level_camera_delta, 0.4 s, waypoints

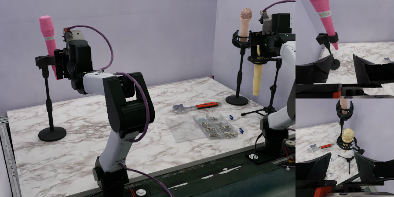R 454 365 1323, -3 27 96, 99 -11 6, 79. L -269 364 1149, -36 -4 93, 93 -1 36, 68. Camera 671, 0 39 92, 100 0 0

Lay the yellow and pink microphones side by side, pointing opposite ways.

R509471513519509508505 L474459496517489498501
